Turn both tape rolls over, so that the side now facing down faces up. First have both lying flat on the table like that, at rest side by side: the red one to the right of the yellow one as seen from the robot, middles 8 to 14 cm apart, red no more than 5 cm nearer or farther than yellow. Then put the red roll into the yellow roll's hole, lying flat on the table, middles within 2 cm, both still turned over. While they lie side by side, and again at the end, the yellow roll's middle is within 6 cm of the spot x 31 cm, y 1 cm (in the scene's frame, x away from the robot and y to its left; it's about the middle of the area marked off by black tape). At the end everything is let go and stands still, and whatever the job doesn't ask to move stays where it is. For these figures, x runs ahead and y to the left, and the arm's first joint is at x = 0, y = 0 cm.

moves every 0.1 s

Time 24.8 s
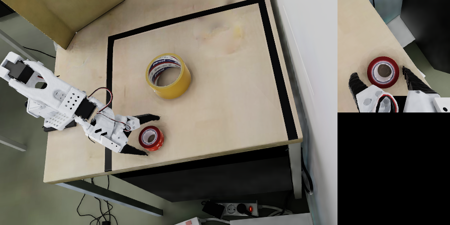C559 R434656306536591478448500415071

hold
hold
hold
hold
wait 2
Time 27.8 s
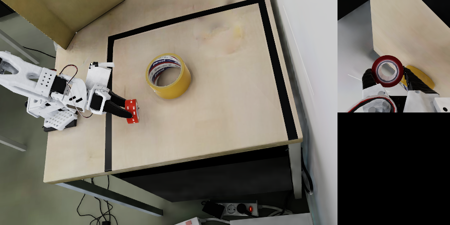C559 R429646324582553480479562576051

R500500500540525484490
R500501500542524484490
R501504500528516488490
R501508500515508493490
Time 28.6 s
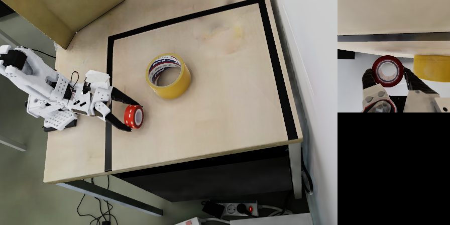C559 R428651324588544480520505598051

R503505499503502497490
R502506499503502498490
R502504499
R501502499
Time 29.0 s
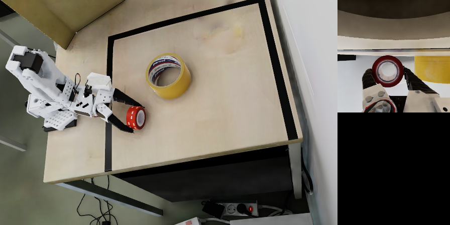C559 R429652324589542480522501598051

R501502500
hold
R501502499
hold
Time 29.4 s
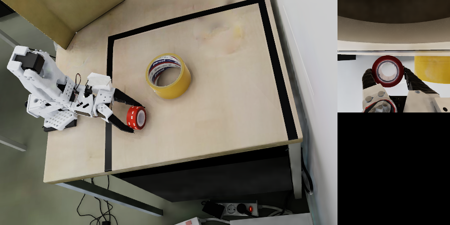C559 R429652324589541480522501598051

hold
hold
hold
R500500503501499500519
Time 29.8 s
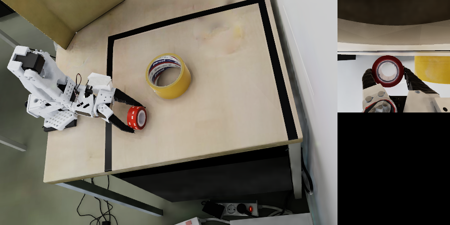C559 R430652324589541480522501598052

R500500506501497500518
R499501504501498505515
R498501502501499510500
R501496500501500508500
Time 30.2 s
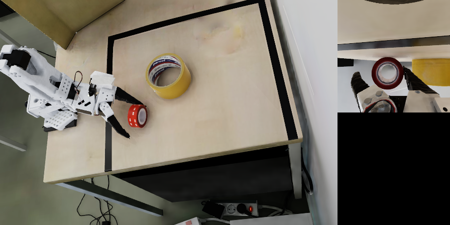C559 R429653325584551483520500598068

R503495500501500507500
R503495500501500509500
R503495499502500511500
R503494499502500512500
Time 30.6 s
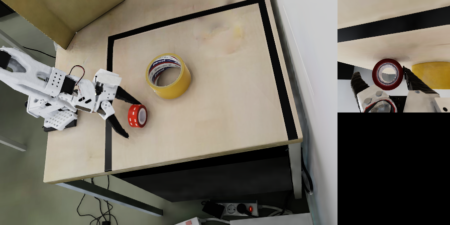C559 R428654325571569485520500598068

R503495500502500514500
R503496500502500514500
R503496499502500515500
R502498499503500516500
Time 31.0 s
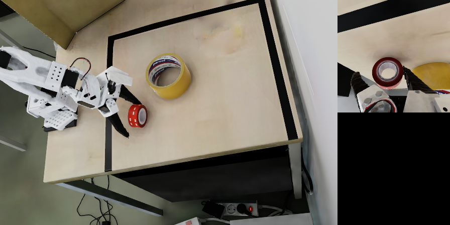C559 R428654325552585489520500598068

R503498500503500516500
R502498500503500516500
R502498499503500516500
R502498499503499516500
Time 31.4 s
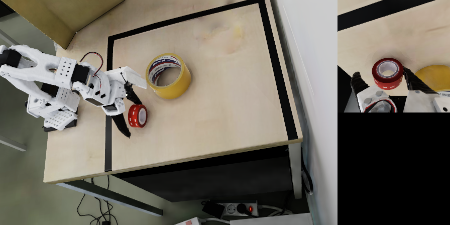C559 R428654325527596494520500598068

R502498500503499516500
R502499500503499516500
R502499499503500516500
R502500500503499516500
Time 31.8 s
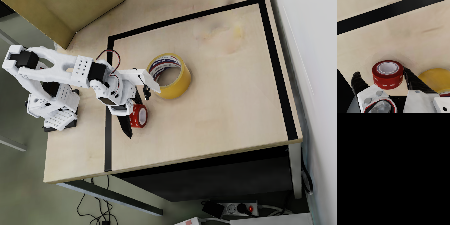C559 R428654325501600499520501598068

R502501500503499516500
R502501499503500517500
R502501499503500516500
R502500500502499508500
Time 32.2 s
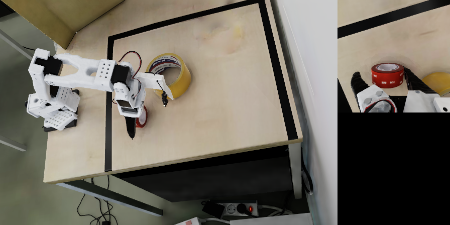C559 R427655325476597504520501598068

R502499500
R502498499
hold
hold
